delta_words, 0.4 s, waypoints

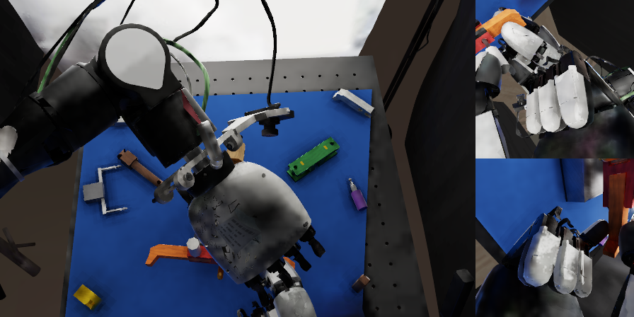R 47 591 154, 27 -3 96, -7 -100 -1, 11, tips 47 92 64, 49 54 69, 27 75 4, 40 74 -11, 54 71 -26. L 12 530 165, -24 95 -21, 60 -2 -80, 12, tips 32 -93 68, 27 -57 71, 13 -73 13, 26 -76 -3, 41 -77 -15. Camera 684, 0 89 46, 100 0 0

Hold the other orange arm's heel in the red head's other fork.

R left 1 ccw 1 close 11t500500500i500500500 L left 2 down 25 away 2 tipaway 0 close 12t500500500
